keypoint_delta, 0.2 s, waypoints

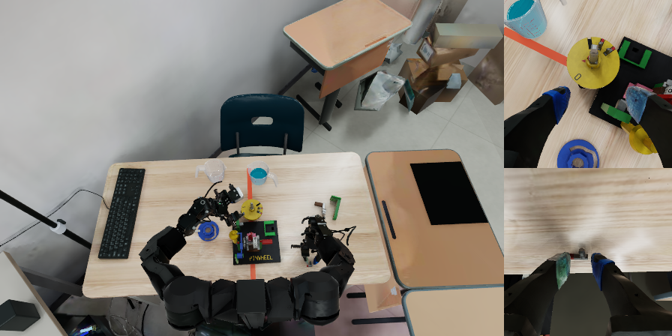R 212 1231 275, -2 88 -47, 100 0 -4, 21. L -67 1086 449, 57 76 31, 47 0 -88, 55. Camera 1242, -1 87 50, 100 2 0

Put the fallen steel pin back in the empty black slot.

R499500500523501501481500503 L501499501500502494496502502
